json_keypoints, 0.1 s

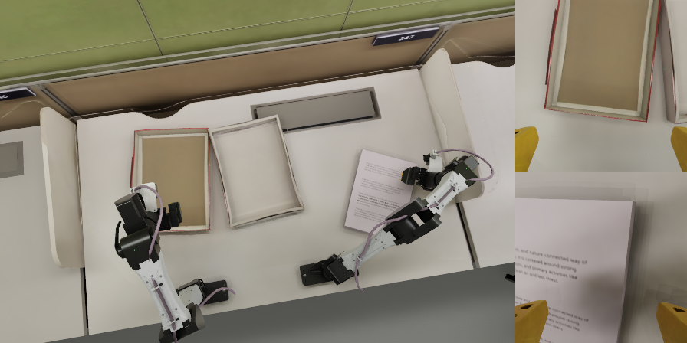R 257 -598 52, 24 23 -94, -37 -87 -31, 78. L 269 274 315, 45 -1 -89, -1 -100 1, 94. Camera 81 10 1431, 22 -4 -98, -18 -98 0
{"right": {"points": [229.1, -626.1, 165.5, 275.7, -555.5, 67.4, 239.0, -641.2, 37.2]}, "left": {"points": [215.5, 275.8, 422.2, 268.8, 217.3, 315.5, 270.0, 331.3, 314.5]}}

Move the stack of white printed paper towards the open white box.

{"right": {"points": [237.7, -631.0, 167.1, 293.9, -557.0, 76.9, 260.7, -641.1, 40.0]}, "left": {"points": [215.5, 275.8, 422.3, 268.9, 217.3, 315.6, 270.1, 331.3, 314.7]}}
